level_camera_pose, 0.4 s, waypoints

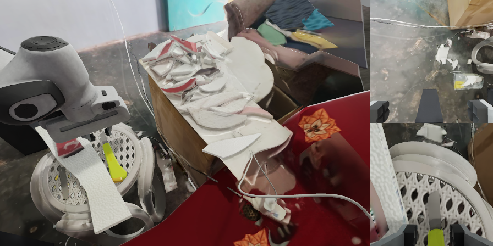R -253 449 321, 0 100 0, 89 1 45, 33. L -588 181 759, -2 100 -2, 43 -1 -90, 78. Camera 492, 0 78 63, 100 0 0
R437612330500600500589501545033 L353545440498600498543499410078

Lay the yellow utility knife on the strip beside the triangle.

R438618331500600500589500545035
